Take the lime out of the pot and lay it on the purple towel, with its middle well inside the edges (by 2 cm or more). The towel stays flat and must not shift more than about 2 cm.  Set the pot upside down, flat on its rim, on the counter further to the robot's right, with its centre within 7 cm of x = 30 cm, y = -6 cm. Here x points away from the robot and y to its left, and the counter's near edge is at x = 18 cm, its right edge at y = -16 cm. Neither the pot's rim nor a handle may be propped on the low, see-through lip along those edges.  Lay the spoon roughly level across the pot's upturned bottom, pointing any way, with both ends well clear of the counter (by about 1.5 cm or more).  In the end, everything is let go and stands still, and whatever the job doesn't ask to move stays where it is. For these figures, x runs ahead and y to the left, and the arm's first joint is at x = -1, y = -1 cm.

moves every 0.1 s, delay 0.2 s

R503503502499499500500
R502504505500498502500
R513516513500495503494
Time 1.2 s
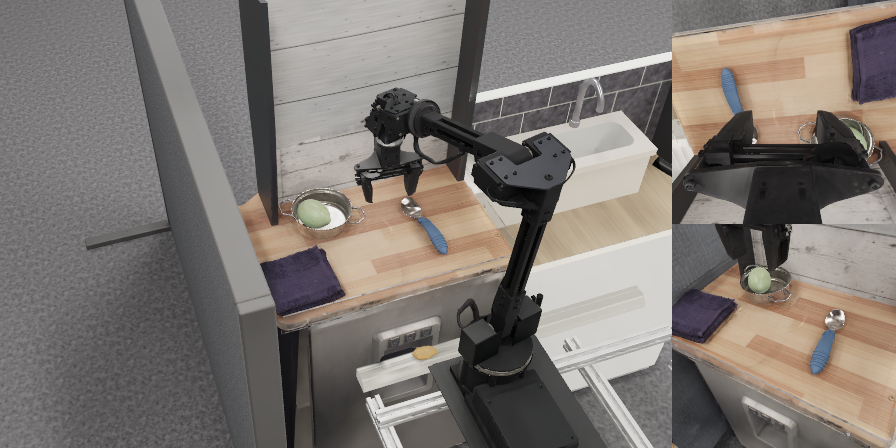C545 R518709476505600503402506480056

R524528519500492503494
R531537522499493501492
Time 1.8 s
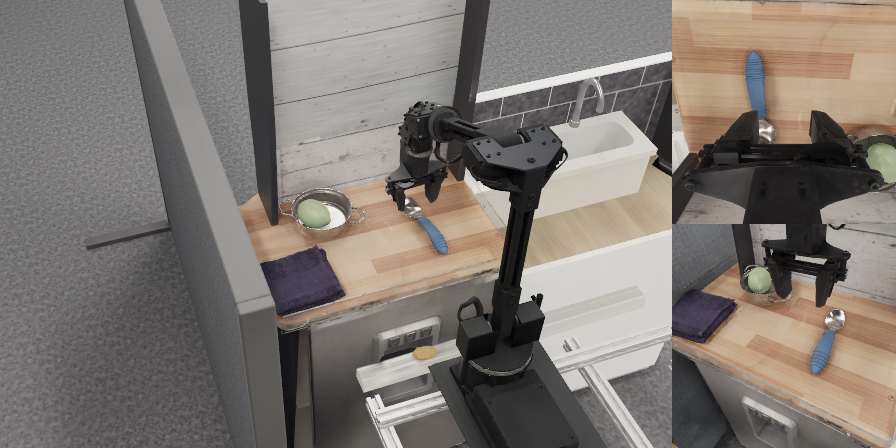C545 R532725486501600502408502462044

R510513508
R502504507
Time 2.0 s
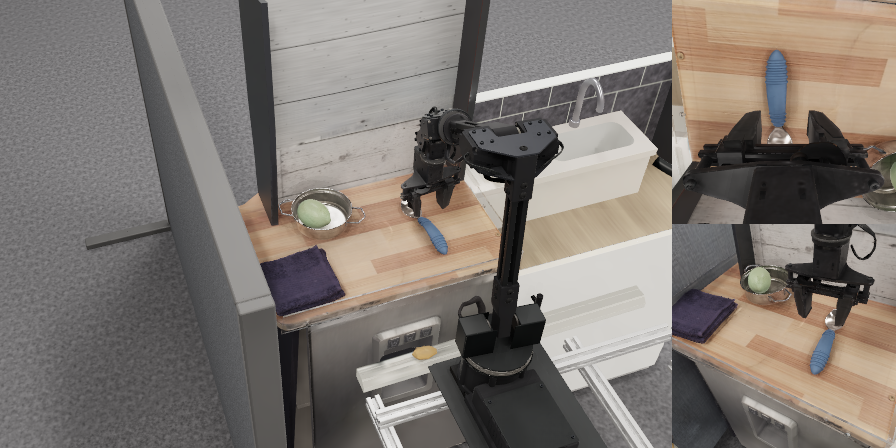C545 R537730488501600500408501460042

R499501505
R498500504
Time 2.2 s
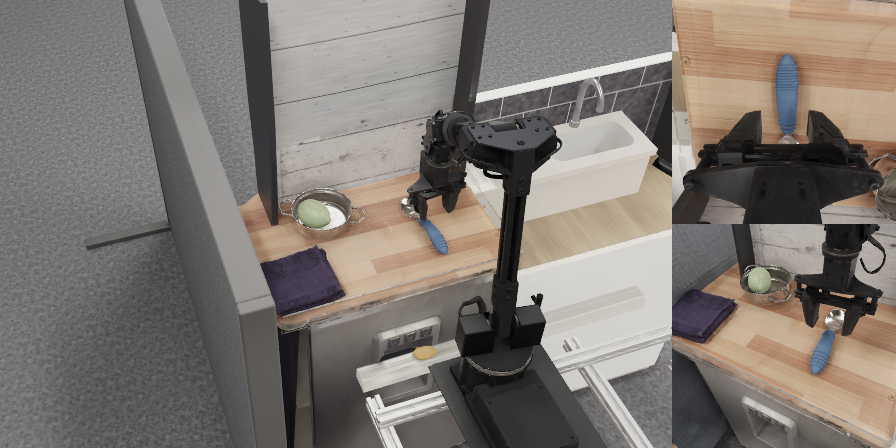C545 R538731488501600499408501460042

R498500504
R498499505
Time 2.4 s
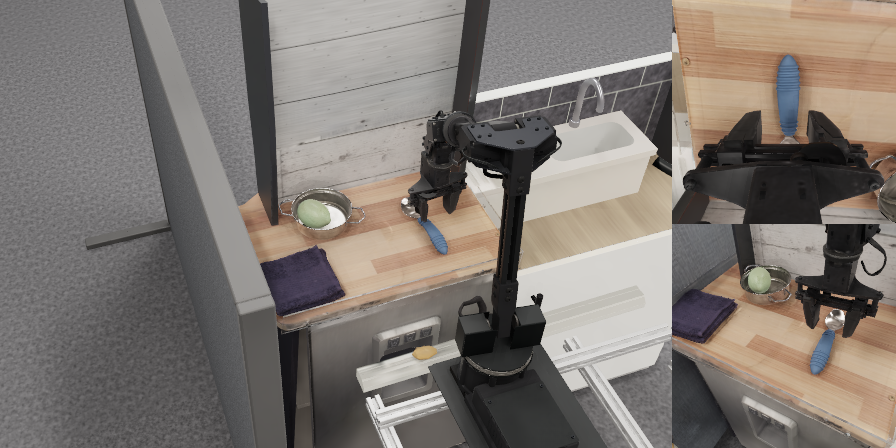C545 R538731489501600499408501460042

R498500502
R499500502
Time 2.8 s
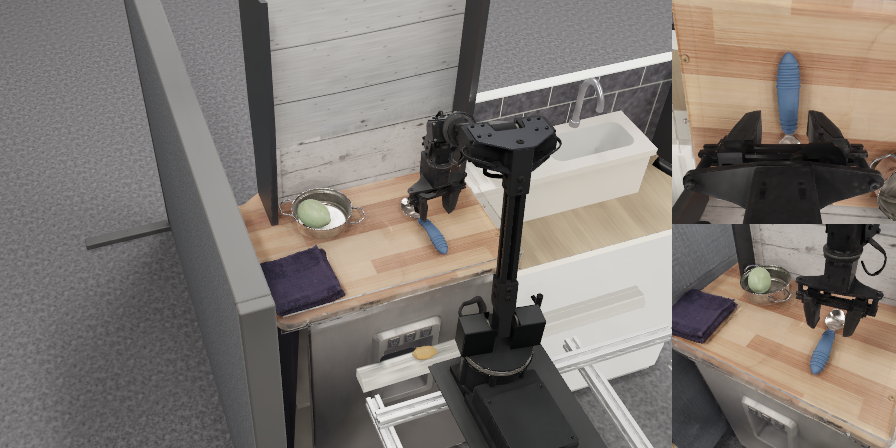C545 R538732489501600500408501460042

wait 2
R498503499
R497506499
R495514499
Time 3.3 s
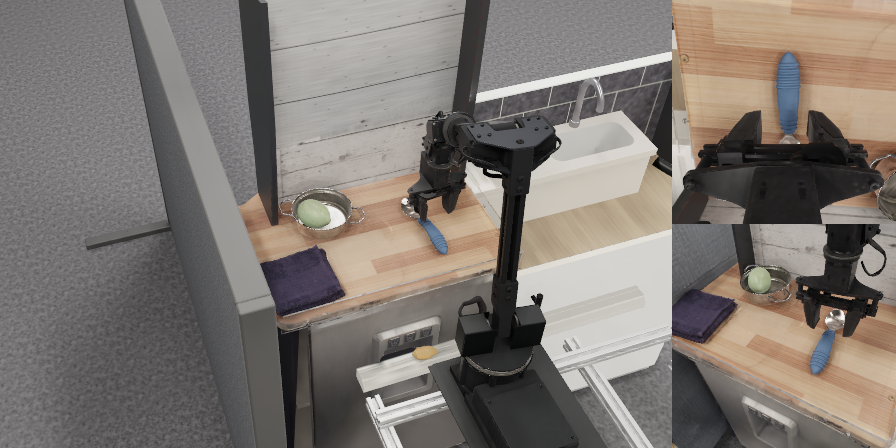C545 R538732489501600501408501460042

R493520499
R495521498
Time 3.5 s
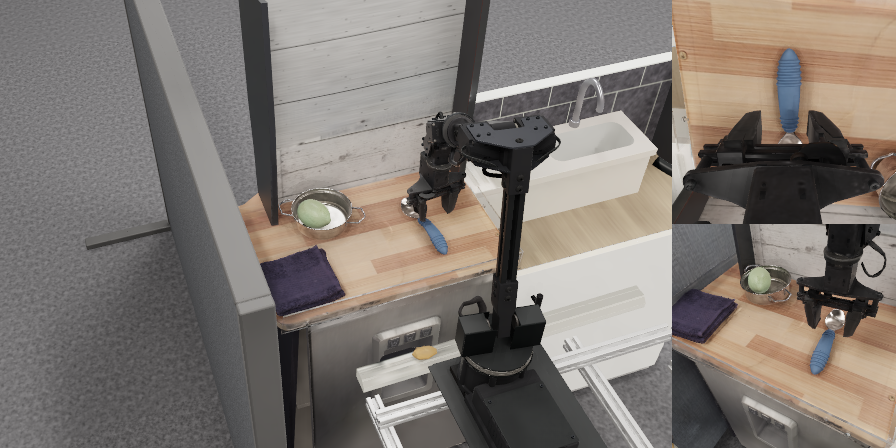C545 R538733491500600503408501460042

R497519496
R497512497
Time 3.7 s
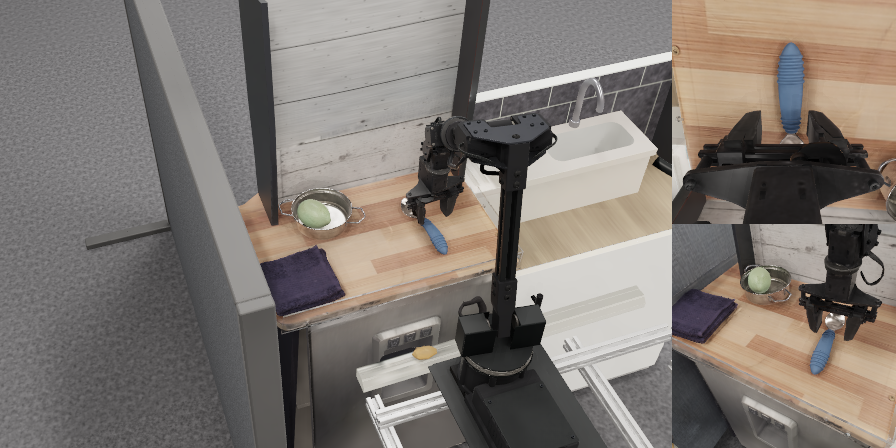C545 R538738491500600503408501460042

R497507497
R497503498
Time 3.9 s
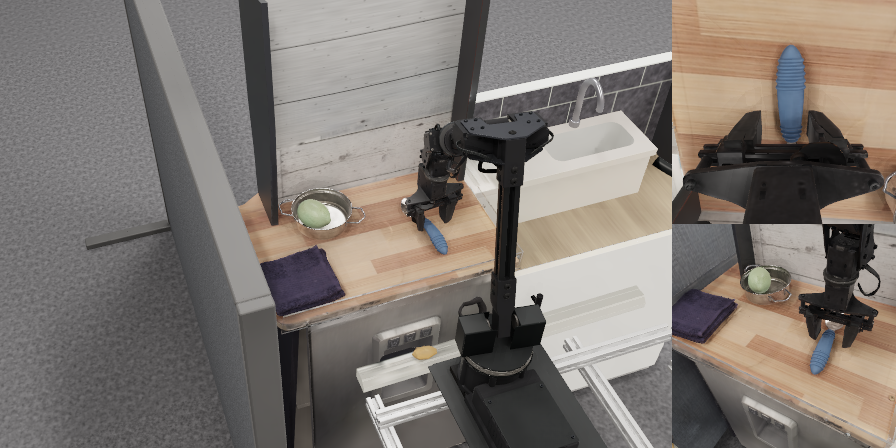C545 R538740491501600502408501460042

R497502498
R497502497499499500494
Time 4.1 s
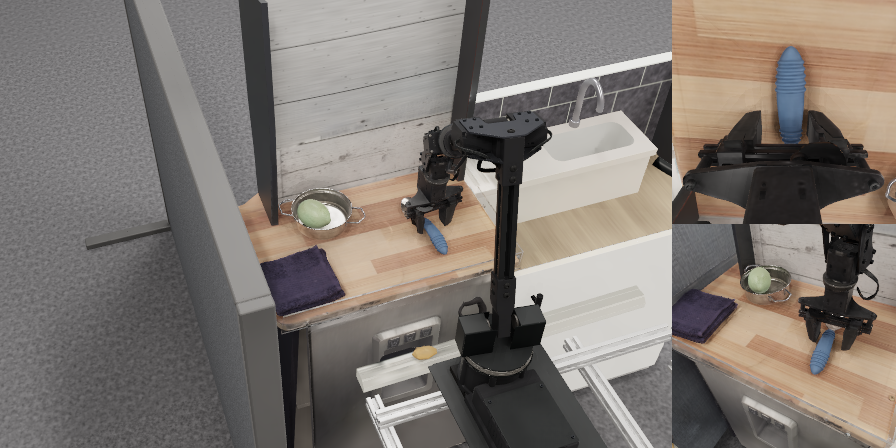C545 R538741491501600502408501460042

R497501498499499500494
R497500498499499500488
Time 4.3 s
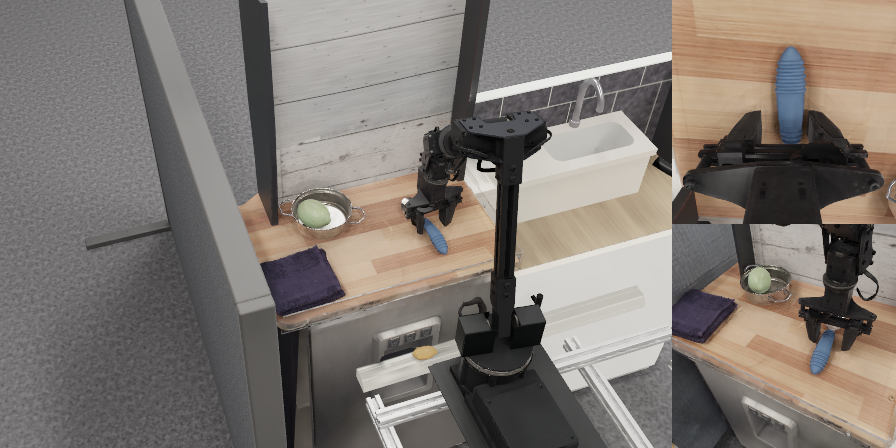C545 R537741491500600502408501460039

R497501498499500500488
R498501498500500500488
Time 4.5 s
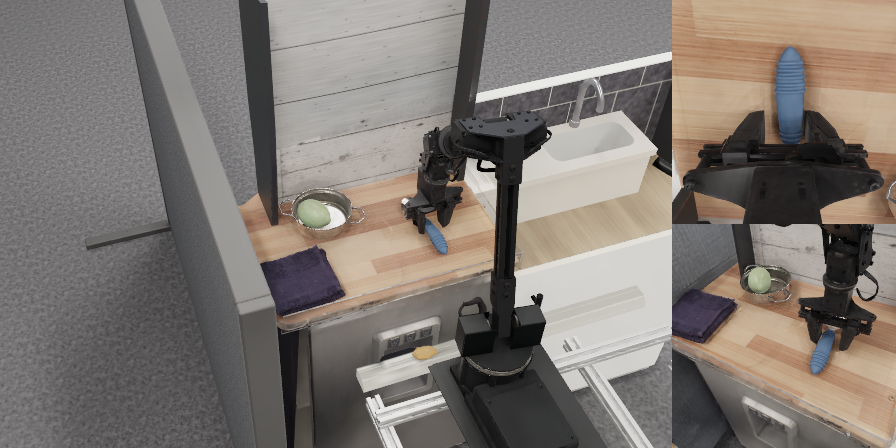C545 R537741491500600502408501460033

R499500499500499500488
R499500499500499500488
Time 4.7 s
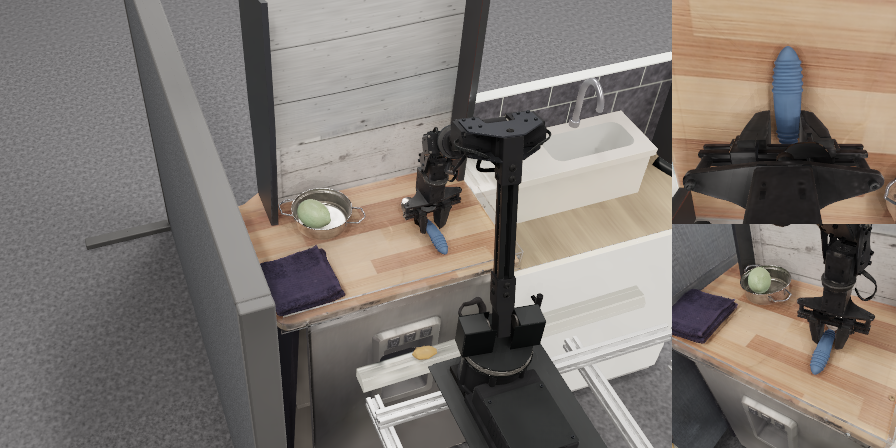C545 R537741490500600501409501459023

R500499500500500500489
R500500500500500500494
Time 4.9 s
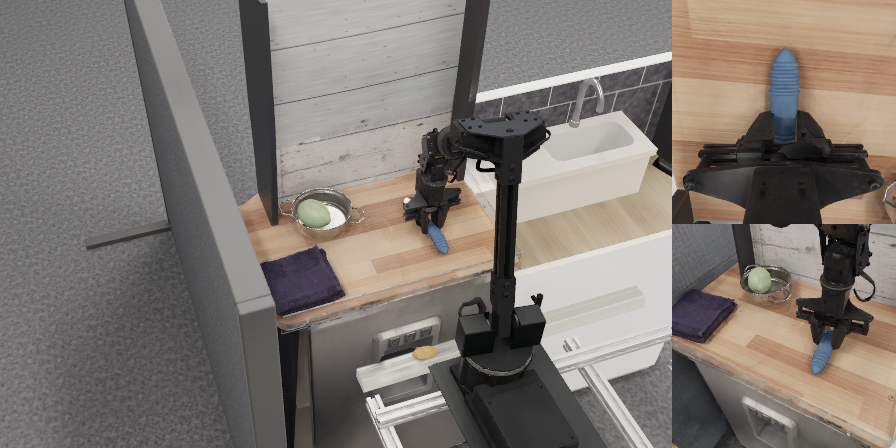C545 R537741490500600501409501459020

R500500500500500500494
R500500500500500500494
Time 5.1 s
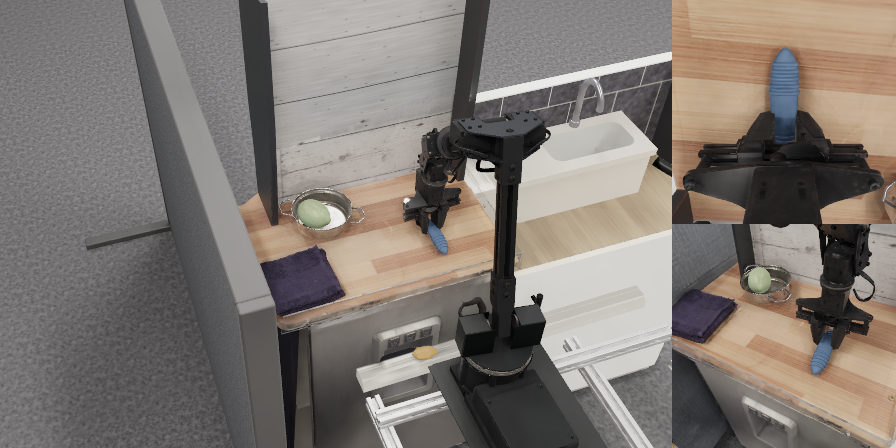C545 R537741490500600501409501459019

R500499501500500500504
hold
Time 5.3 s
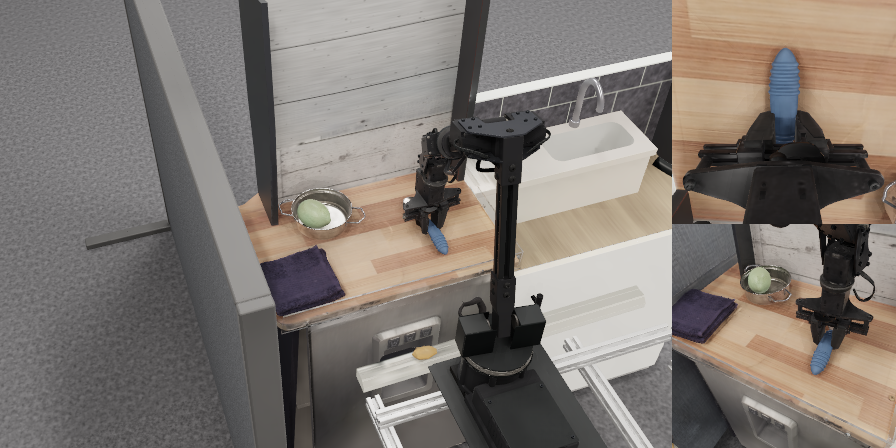C545 R537741490500600501409501459019

hold
R499496500
R499492499500499500500
R491484492501486500500
R484479483500474500500
R476483477501463500500
R473490475501458500500
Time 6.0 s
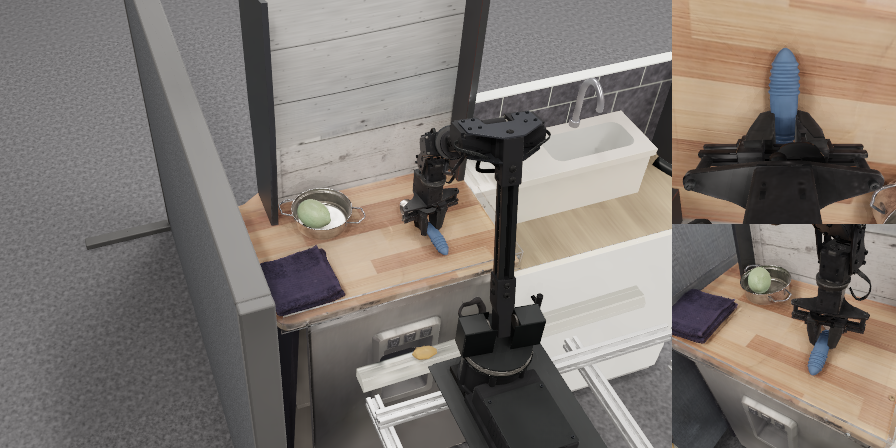C545 R534739486501600499417500445019

R473501472500459500500
R473506474501461500500
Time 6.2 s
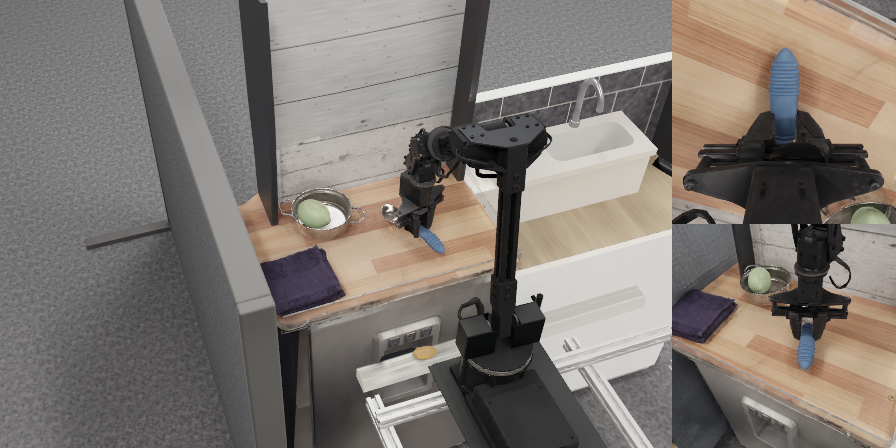C545 R529737482500600499436499423019

R481510481501474500500
R488512489501487500500
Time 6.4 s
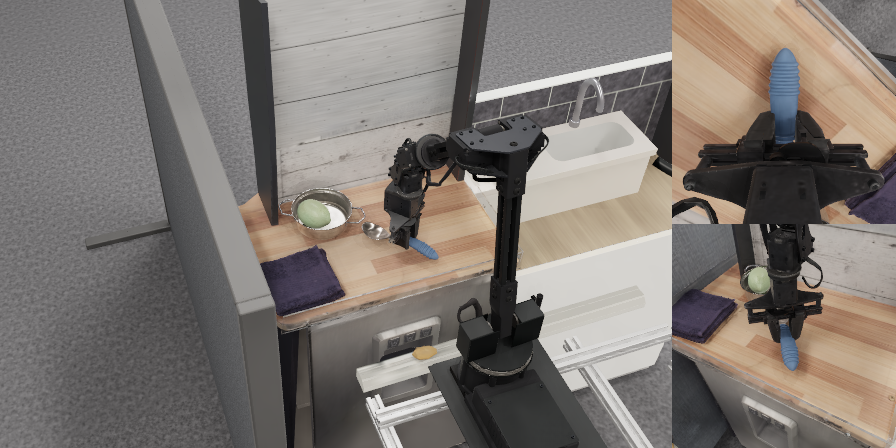C545 R525738477500600498453498412019

R496510496501495500500
R499506498
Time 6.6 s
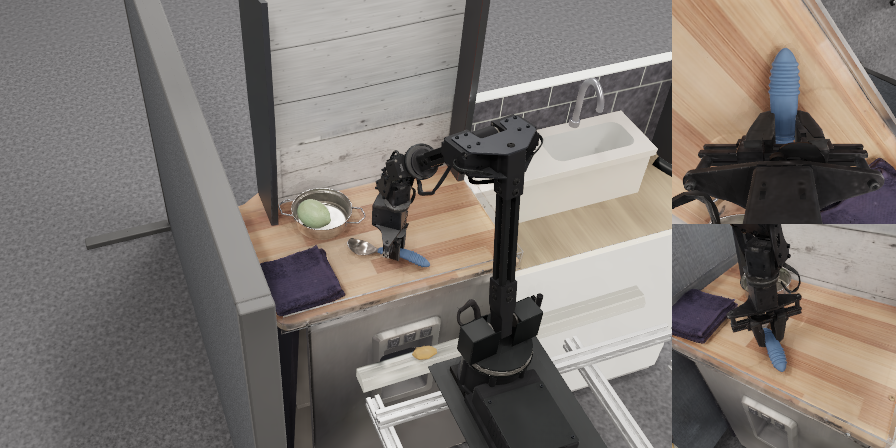C545 R521740474499600500467500405019

R501503500
R501502500
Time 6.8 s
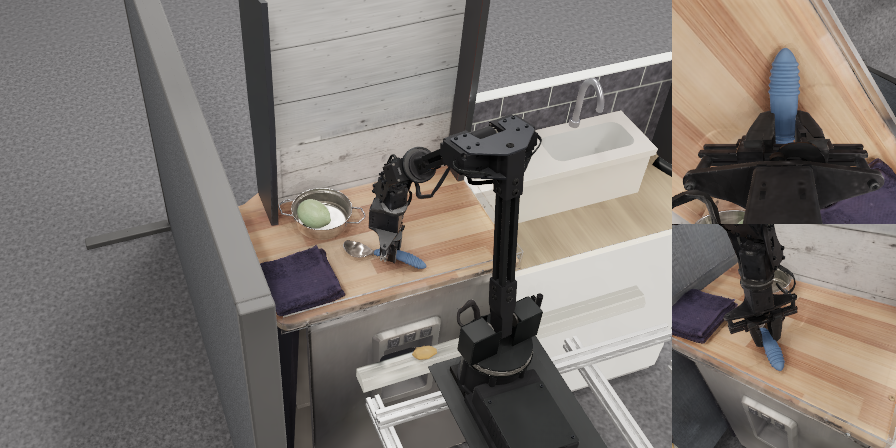C545 R521741474499600501468501405019

R501501499500499500520
R501501500500499500520
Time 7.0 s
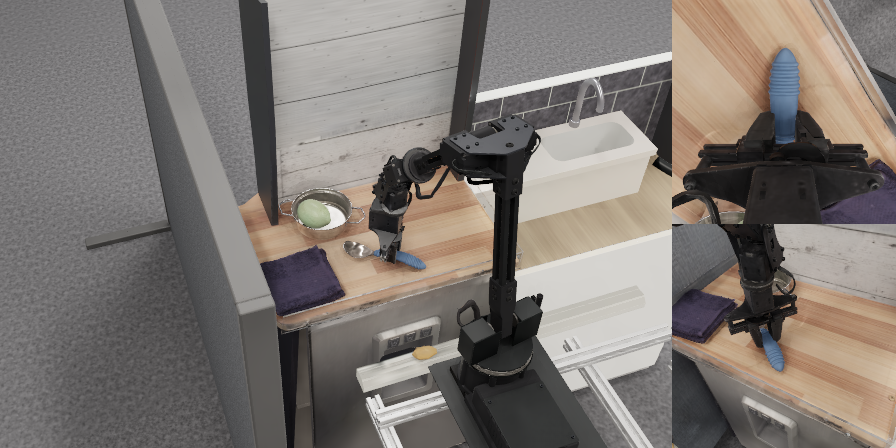C545 R521741474499600501469501405019

R501501500500498499513
hold
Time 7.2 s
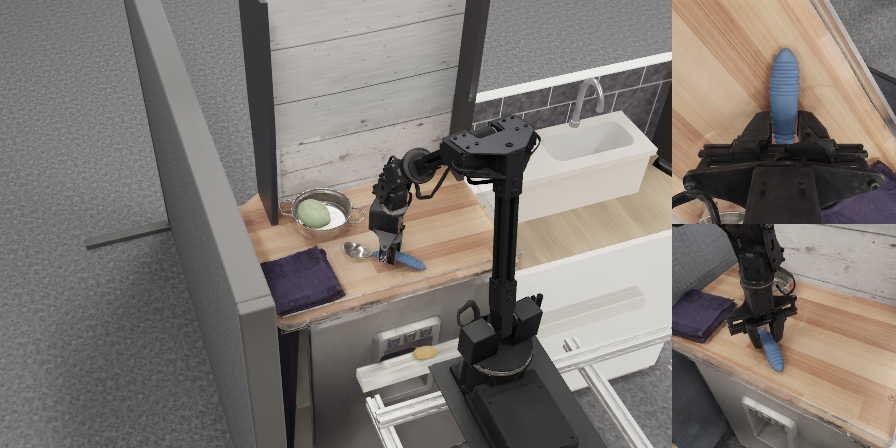C545 R521741474499600501469501405037

hold
hold
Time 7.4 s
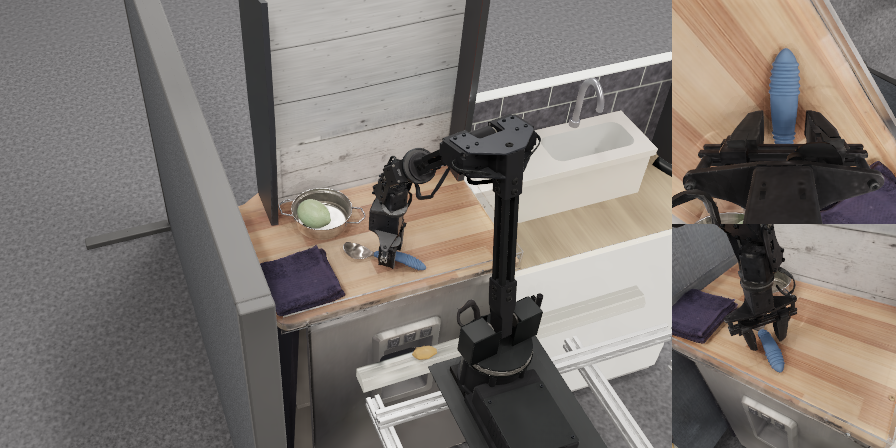C545 R521741474499600501470501405038

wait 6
R500494500
R500489500
R497475502500501501500
R495463504
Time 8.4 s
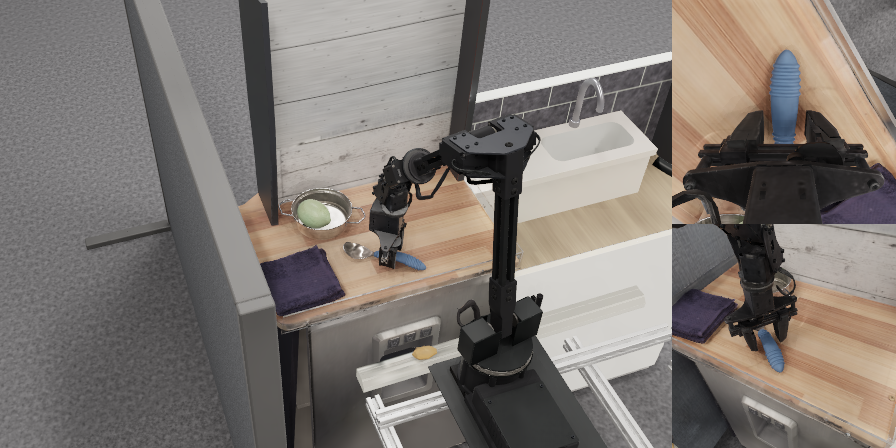C545 R521741473500600499470499405038

R478466518502506502506
R461476530504510502506
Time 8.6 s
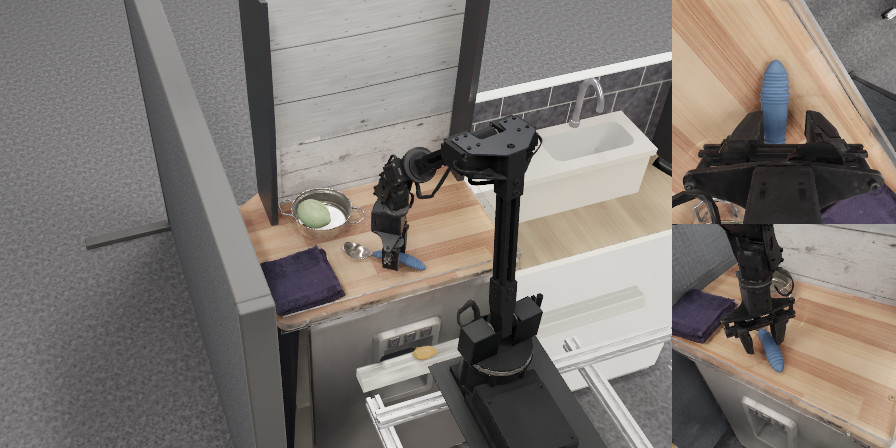C545 R522736472502600495470496405038

R450487534502512501509
R448496533499512500506
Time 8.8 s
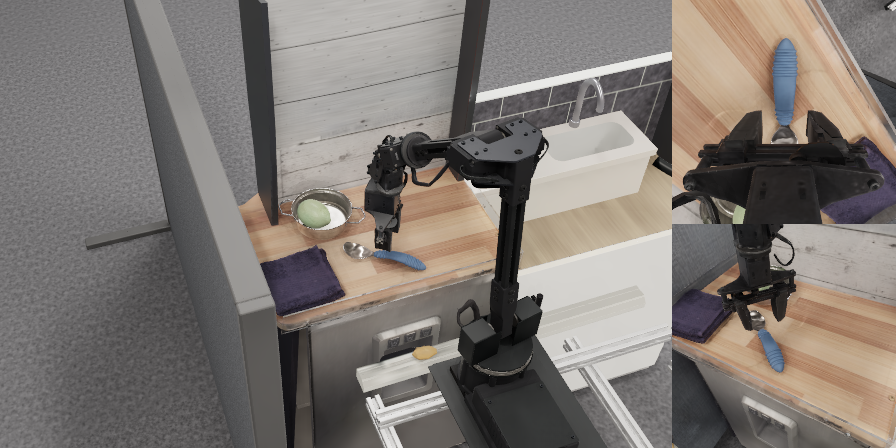C545 R517730477500600499467499406042

R451502533499511500509
R455506530499511500506
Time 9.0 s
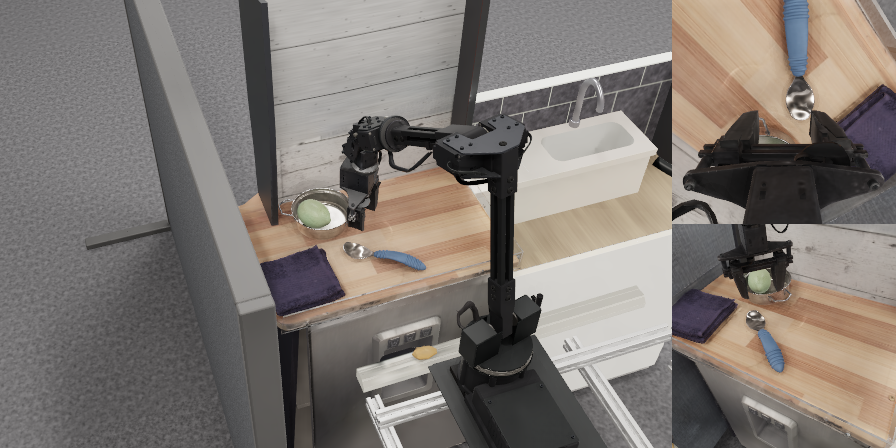C545 R505727486499600501457500410049

R470507520499508500500
R482507510499504500500
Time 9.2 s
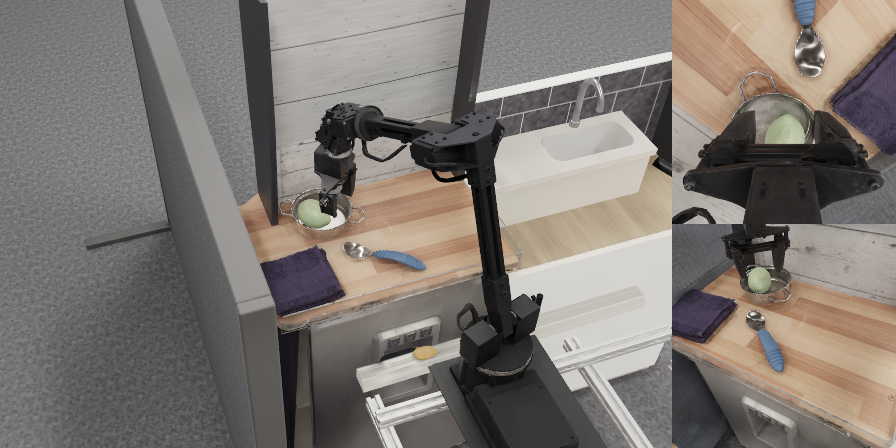C545 R496727493500600501451500413054

R493503503499503500500
R497500502
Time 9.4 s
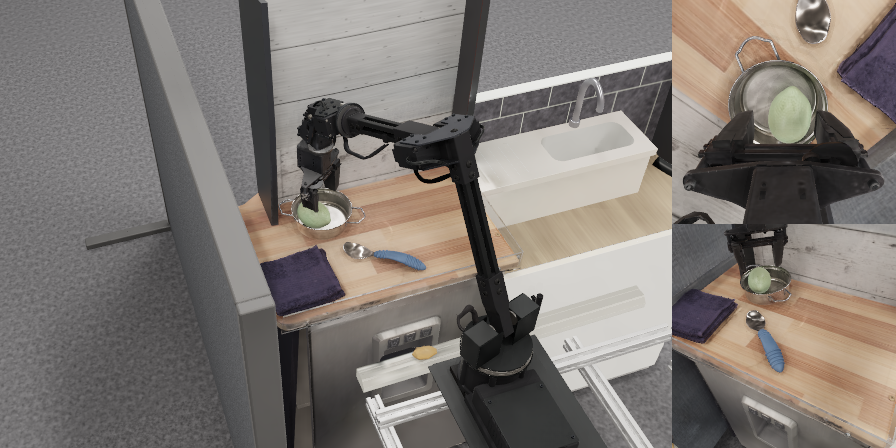C545 R492729495500600500449500414055

hold
hold
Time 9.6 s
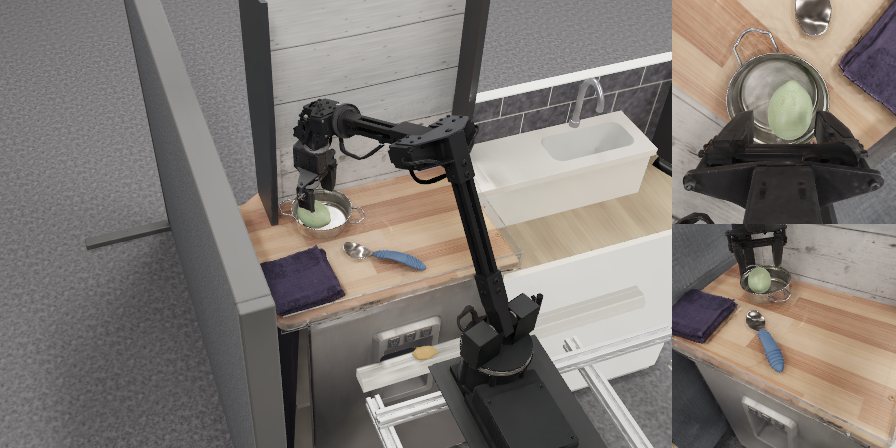C545 R492730495500600500449500414055

hold
R499498500
hold
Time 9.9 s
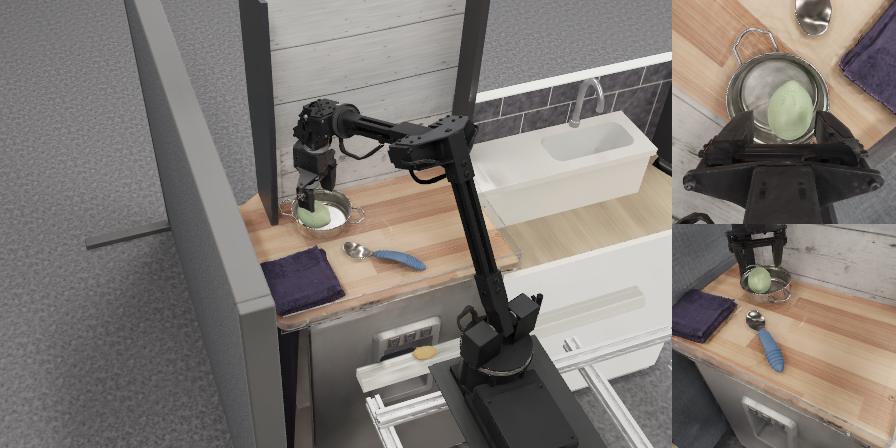C545 R492729495500600500449500414055

hold
R500501500
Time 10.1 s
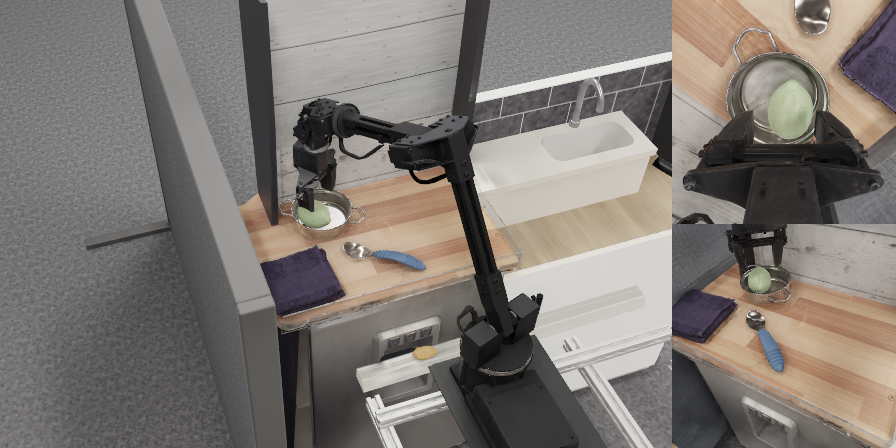C545 R492729495500600500448500414055

R499503500
R500510500
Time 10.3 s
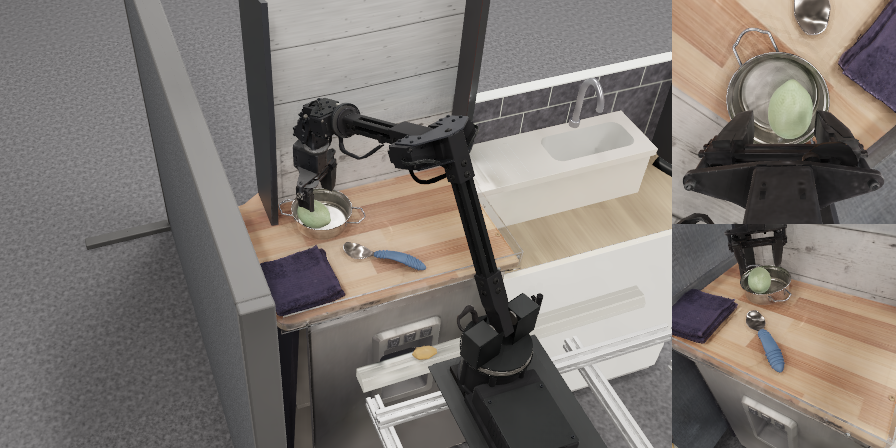C545 R492729495500600500448500415055

R500516500
R500518499
R500517499
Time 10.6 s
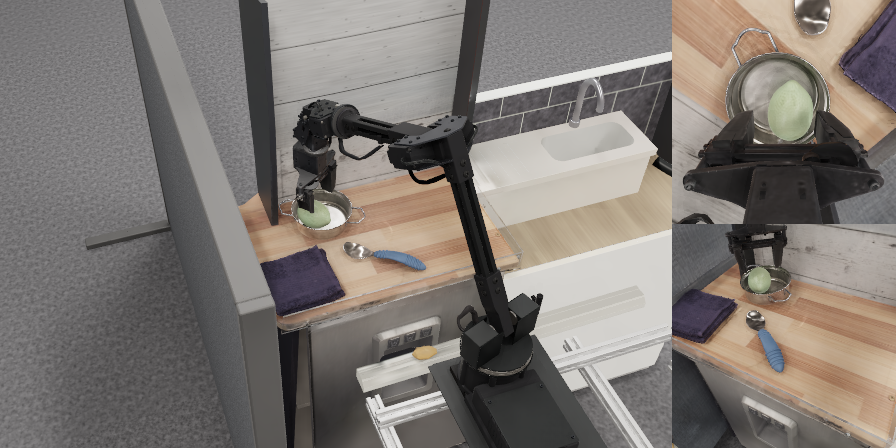C545 R491731496500600501448500415055

R500515499
R501516499
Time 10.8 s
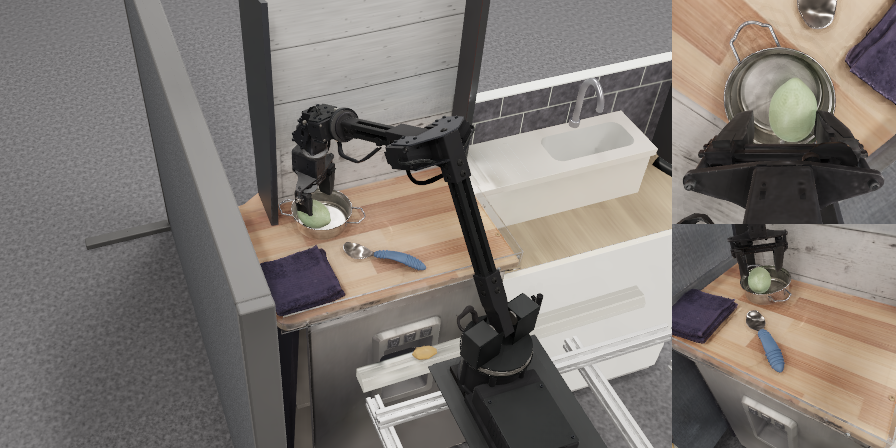C545 R491733497499600502448501415055

R501512498
R501508498
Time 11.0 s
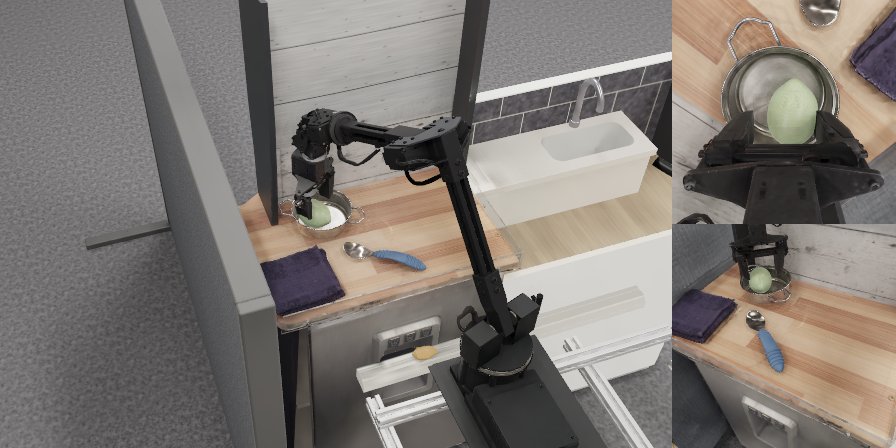C545 R490736497499600502448501415055

R501505499
R501504498
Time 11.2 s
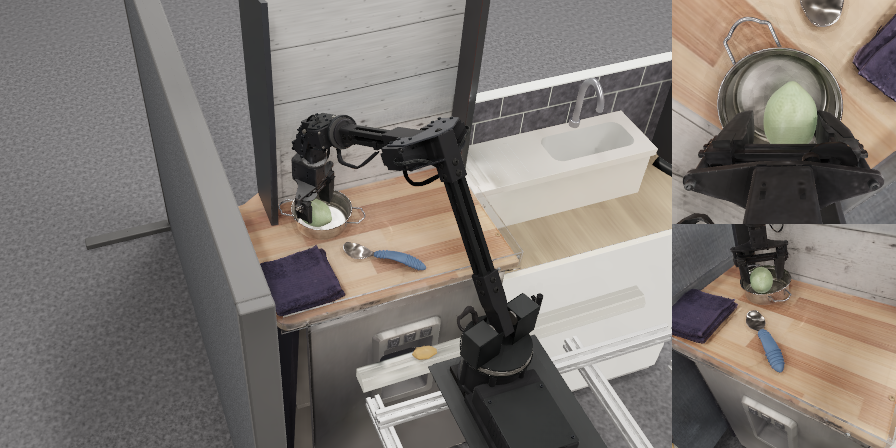C545 R491737496500600501448501415055

R501503499500500500494
R501503498500500500494
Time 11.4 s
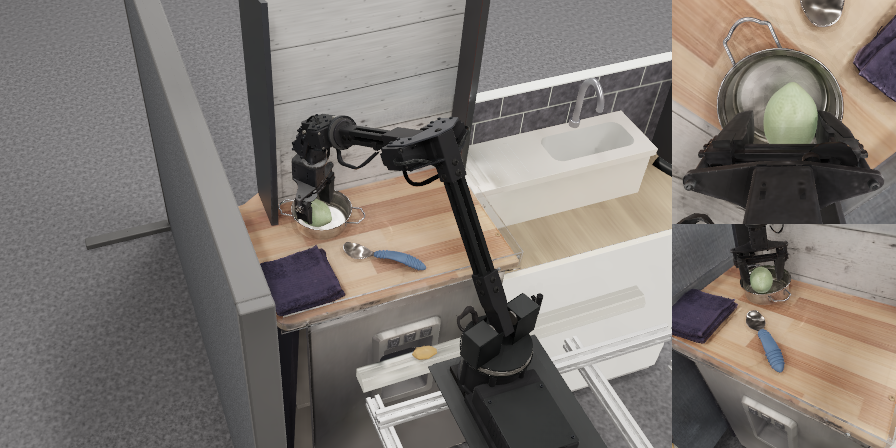C545 R491738496500600501448501415055

R501502499500500500488
R501502499500500500488
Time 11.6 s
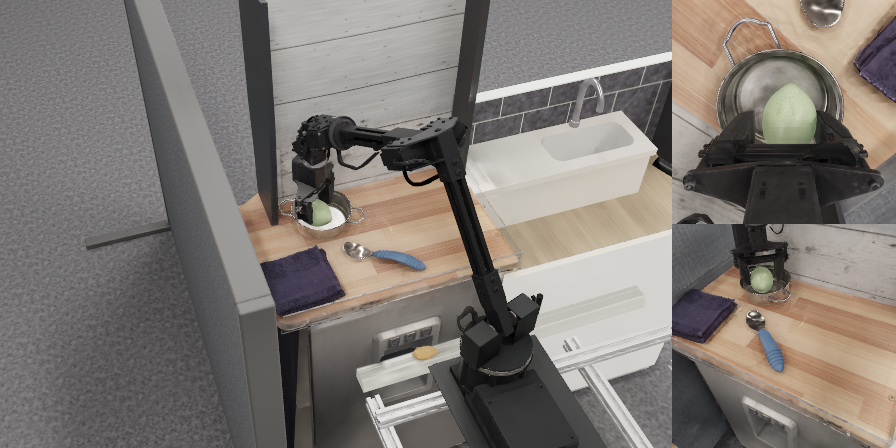C545 R491738496500600501448501415051

R500501499500500500488
R500501499500500500488
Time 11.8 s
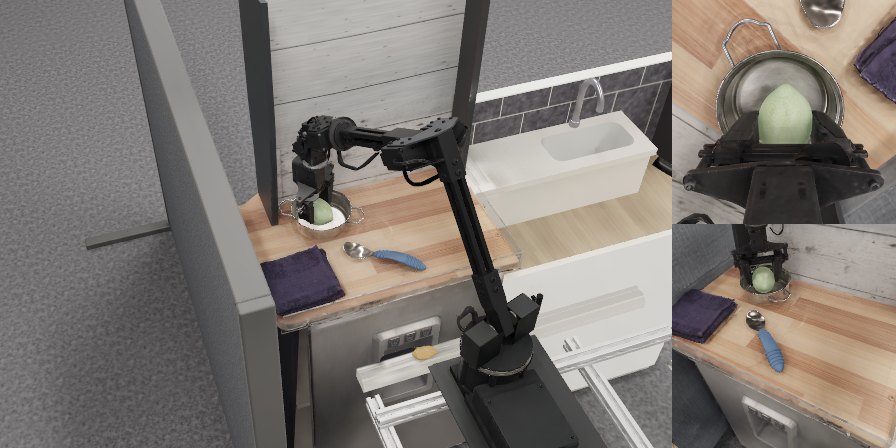C545 R491738496500600501448501415043

R500501499500500500494
R500500500500500500494
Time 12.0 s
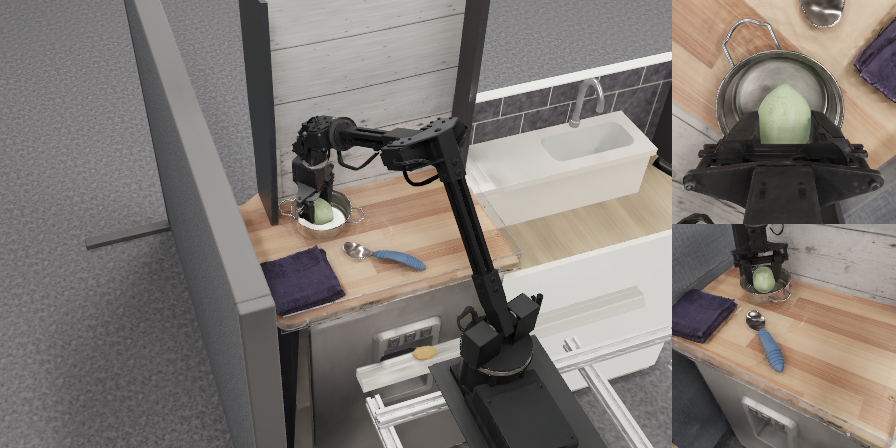C545 R491738496500600501448501415043

R500500500500500500494
R500500500500500500504
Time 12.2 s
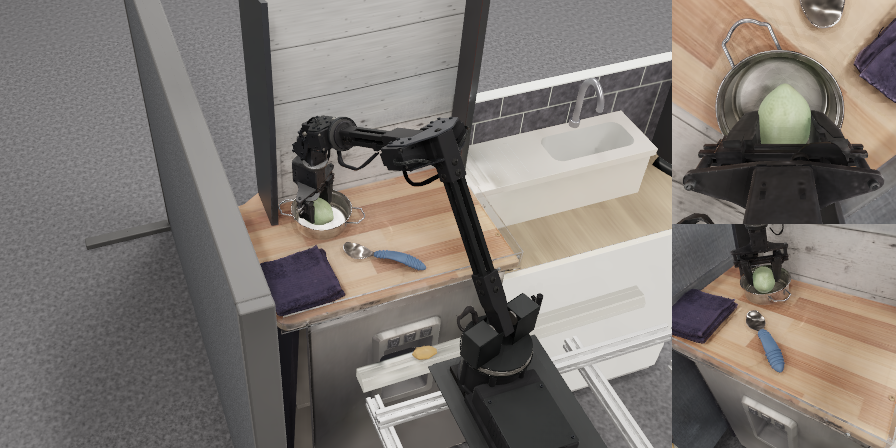C545 R491738496500600501448501415043

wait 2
R500496500
R500491500
R499476496500502500500
R499465492500504500500
R494464474501514500500
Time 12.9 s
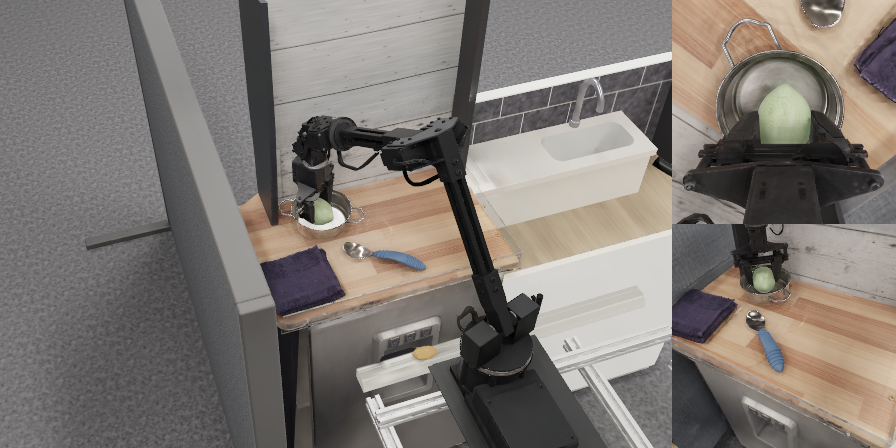C545 R491738495501600499447500415043

R489467458502524501500
R486482444501526501500
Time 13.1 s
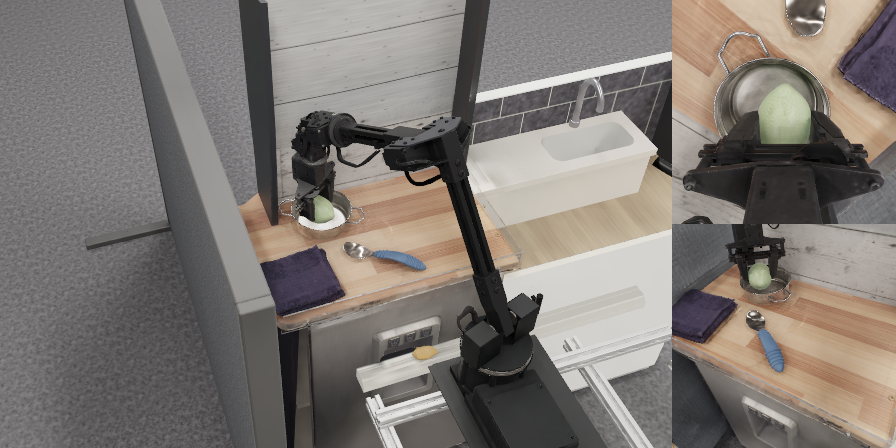C545 R491733493501600499441500419043

R485493439501528501500
R488508448501521501500
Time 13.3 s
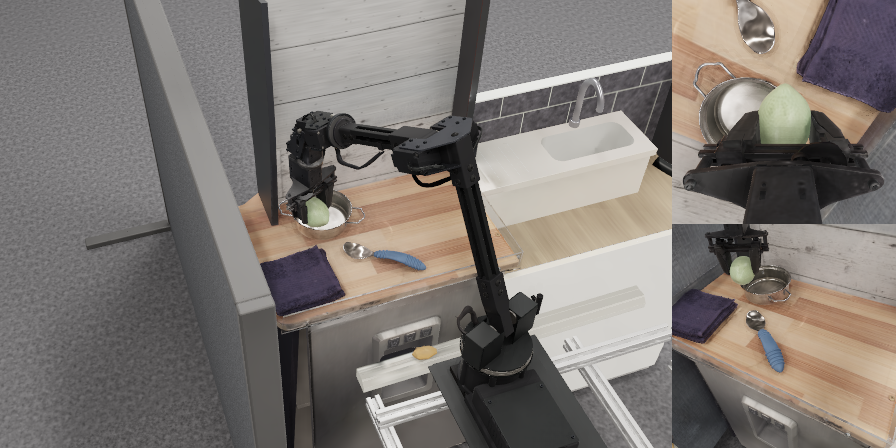C545 R488728481502600499422501438043

R489517458502513501500
R493519475501507501500
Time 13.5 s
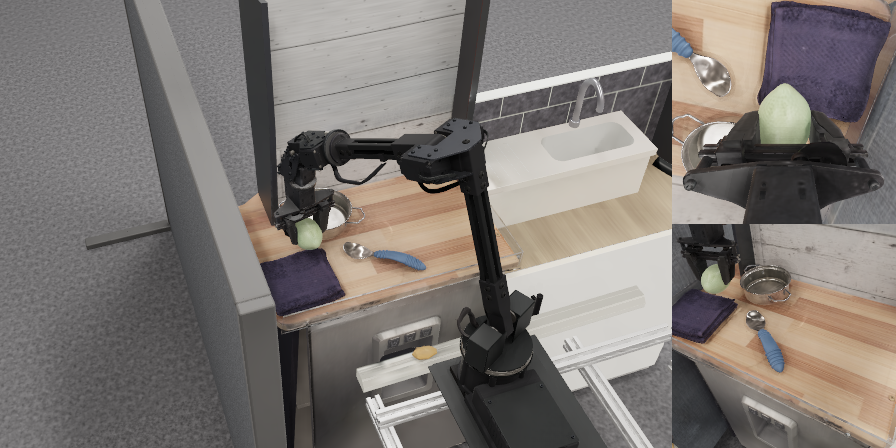C545 R486730470502600499412502453043

R497516487500502500500
R498509497
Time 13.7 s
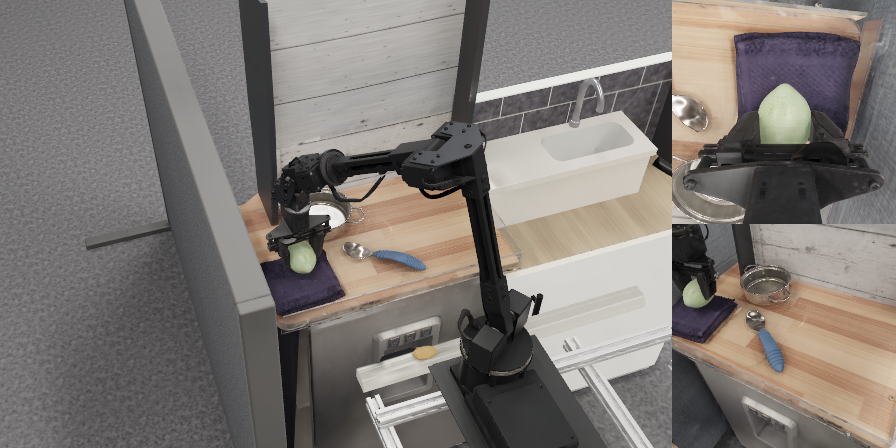C545 R485735463502600500409501458043

R499505500
R499502500
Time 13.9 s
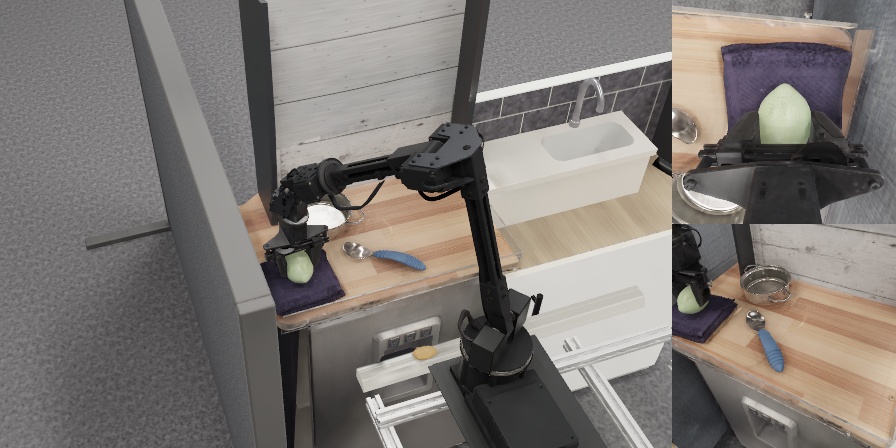C545 R484735463500600501408501460043

hold
R500501500500500500514
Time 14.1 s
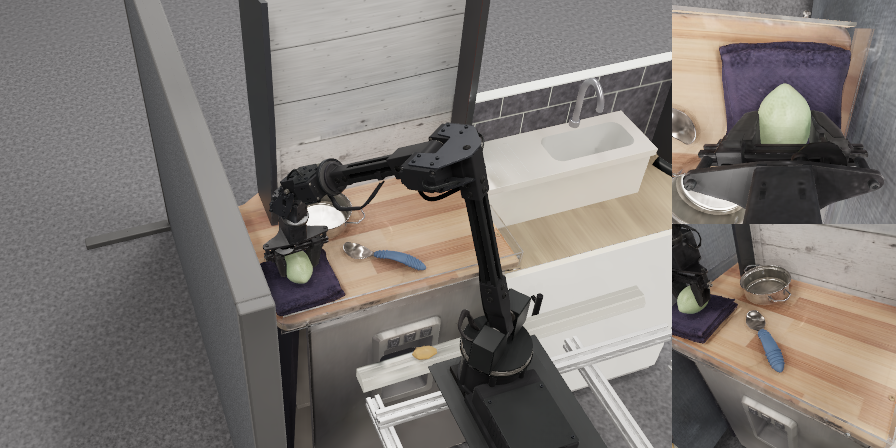C545 R484735463500600501409500460043

R500501500500500500514
R500501500500500500510
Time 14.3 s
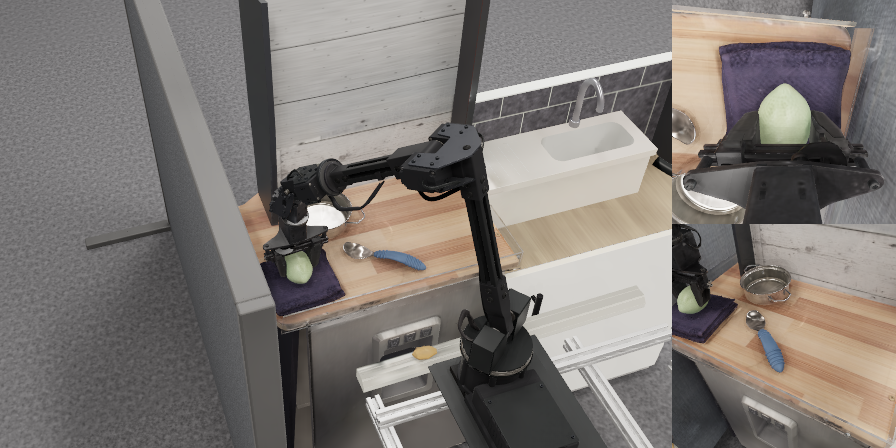C545 R484735463500600501409500460046

hold
hold
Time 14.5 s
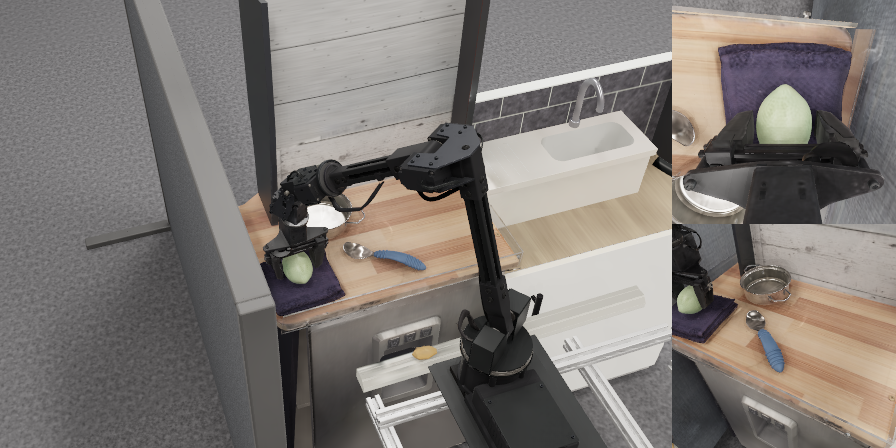C545 R484736463500600501409500460056

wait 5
R500495500
R500490500
R502476503500501502500
R504465506500503503500
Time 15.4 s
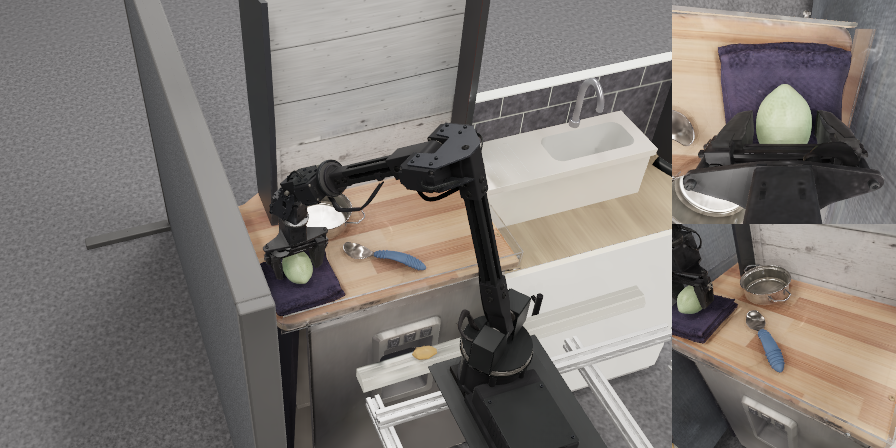C545 R484736463500600501409501460056

R515465521502511512500
R525470535503517519500
